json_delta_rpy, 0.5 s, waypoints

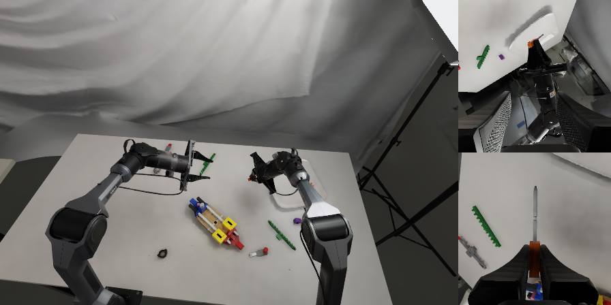R 471 -110 124, 27 41 -87, -71 -52 -47, 10. L 401 61 250, 21 -86 -46, 85 -7 53, 50. Camera -70 -37 919, 64 3 -77, 9 -100 3

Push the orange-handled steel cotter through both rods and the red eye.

{"right": {"position": {"x": -22.1, "y": 58.4, "z": 40.0}, "rotation": {"roll": 14.9, "pitch": 2.0, "yaw": -7.5}, "grip": 0.00}, "left": {"position": {"x": 0.0, "y": 0.0, "z": -0.1}}}
